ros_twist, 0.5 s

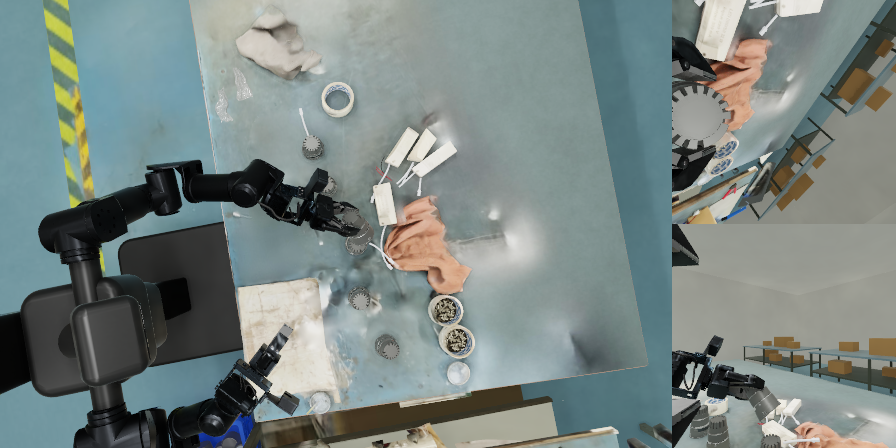R 391 -82 345, 74 67 0, 0 0 -100, 107. L 595 135 191, 86 -40 -33, -12 -77 63, 60. Camera 536 85 1464, 1 4 -100, 98 -20 0

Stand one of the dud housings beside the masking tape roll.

right_twist: {linear: {x: 0.000, y: 0.000, z: 0.000}, angular: {x: 0.00, y: 0.00, z: 0.00}}
right_gripper: {position: 0.107}
left_twist: {linear: {x: 0.100, y: 0.287, z: -0.148}, angular: {x: 0.83, y: 0.30, z: 0.21}}
left_gripper: {position: 0.037}
